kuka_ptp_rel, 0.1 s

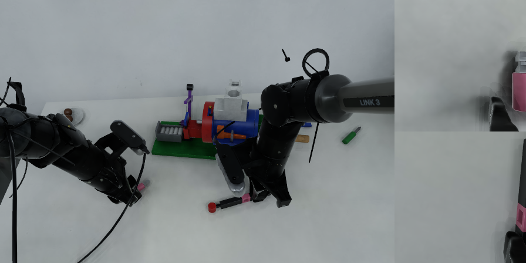R joints 32 123 -80 9 50 -82, 336 -64 14, -4 13 -99, 96 28 0, 10. L joints -9 111 -54 -41 26 74, 350 179 14, 24 -29 -93, -75 -66 1, 28. Camera -12 20 547, 69 4 -72, 0 -100 -5

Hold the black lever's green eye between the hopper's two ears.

R: GRIP(0.0)
L: PTP_REL {A1 -0.16, A2 0.34, A3 -0.01, A4 -0.58, A5 -0.38, A6 0.48}
L: GRIP(29.4)
